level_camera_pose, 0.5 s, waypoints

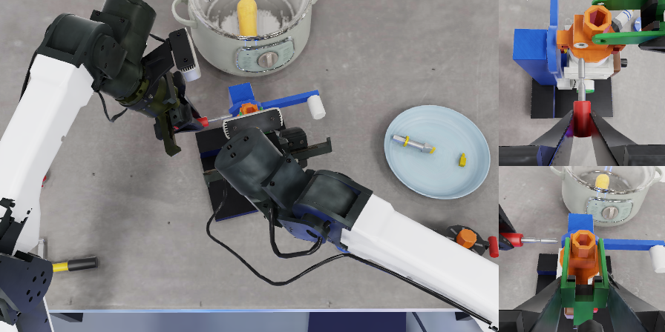R 13 634 327, -14 62 77, 97 -6 23, 34. L -80 649 363, 52 85 7, 25 -7 -97, 13. Camera 878, 0 91 41, 100 0 0
R503659332486562577597494523034 L480662341552585507525493403013

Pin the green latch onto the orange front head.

R503660333486562577597494523000 L480662341552585507525493403000
